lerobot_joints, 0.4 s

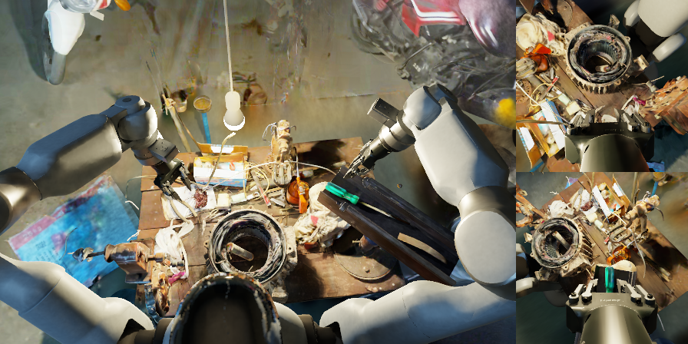R joints -82 -64 27 92 90 -22 -71, 422 -305 394, 2 32 -95, 84 -52 -16, 37. L joints 100 55 -59 -99 -60 -7 73, 392 158 324, -18 -25 -95, -82 57 1, 40. Camera -2 -31 1217, 46 -2 -89, -2 -100 2
{"right_j1.pos": -82.1, "right_j2.pos": -63.5, "right_j3.pos": 26.9, "right_j4.pos": 91.7, "right_j5.pos": 89.8, "right_j6.pos": -22.1, "right_j7.pos": -71.4, "right_grip.pos": 37, "left_j1.pos": 100.0, "left_j2.pos": 55.4, "left_j3.pos": -58.9, "left_j4.pos": -98.6, "left_j5.pos": -59.6, "left_j6.pos": -6.6, "left_j7.pos": 72.6, "left_grip.pos": 39}

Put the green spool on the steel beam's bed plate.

{"right_j1.pos": -81.4, "right_j2.pos": -64.6, "right_j3.pos": 25.6, "right_j4.pos": 92.2, "right_j5.pos": 91.1, "right_j6.pos": -21.1, "right_j7.pos": -71.1, "right_grip.pos": 37, "left_j1.pos": 100.0, "left_j2.pos": 55.4, "left_j3.pos": -58.9, "left_j4.pos": -98.6, "left_j5.pos": -59.6, "left_j6.pos": -6.6, "left_j7.pos": 72.6, "left_grip.pos": 40}
